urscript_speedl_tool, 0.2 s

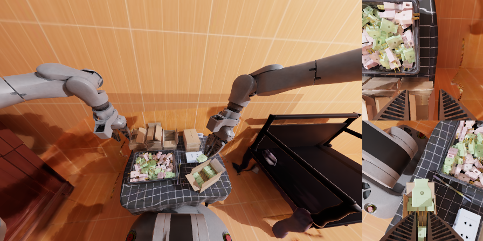R 149 412 334, -28 95 -16, -51 0 86, 14. L -305 423 433, 0 97 26, -99 4 -14, 46. Base. Camera 649, 2 55 83, 100 -4 0

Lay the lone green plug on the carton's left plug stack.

speedl(in_tool([-0.063, 0.036, 0.076, -0.05, 0.00, 0.01]), a=5) # right
rq_move(237) # right
speedl(in_tool([0.000, 0.000, 0.000, 0.00, 0.00, 0.00]), a=5) # left
rq_move(158) # left
set_base([0.000, 0.000, 0.00])
